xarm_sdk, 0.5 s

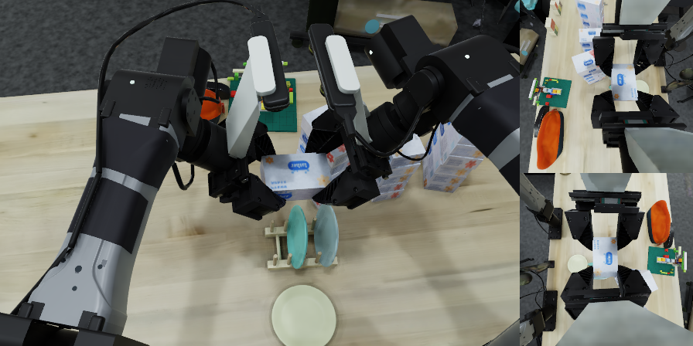R 303 -20 235, -3 65 -76, 100 4 -1, 57. L 302 32 240, -1 -68 -73, -100 -1 3, 57. Camera 19 90 768, 49 -5 -87, -11 -99 0
right.set_servo_cartesian([302.6, -19.9, 234.7, -179.5, -40.3, 92.0])
right.set_gripper_position(515)
left.set_servo_cartesian([302.4, 32.5, 239.6, 178.0, -43.1, -88.2])
left.set_gripper_position(521)

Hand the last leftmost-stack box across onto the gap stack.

right.set_servo_cartesian([300.8, -22.6, 232.8, -178.8, -39.8, 90.9])
right.set_gripper_position(379)
left.set_servo_cartesian([303.3, 35.9, 241.6, 178.3, -43.1, -88.4])
left.set_gripper_position(736)
